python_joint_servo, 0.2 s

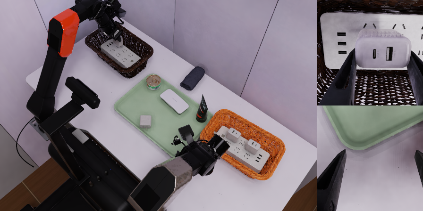R joints -3 85 -51 34 34 -65, 250 -253 110, 38 55 -74, 88 -45 12, 70. L joints 4 128 -126 65 -3 1, 459 352 112, 36 -1 -93, 0 -100 1, 47. Camera -163 -492 1115, 40 37 -84, 68 -74 0
right.servo_j([-0.057, 1.477, -0.883, 0.595, 0.599, -1.131])
right.gripper.move(0.070)
left.servo_j([0.077, 2.235, -2.195, 1.130, -0.044, 0.026])
left.gripper.move(0.047)

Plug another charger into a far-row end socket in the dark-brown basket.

left.servo_j([0.086, 2.206, -2.109, 1.064, -0.049, 0.034])
left.gripper.move(0.003)
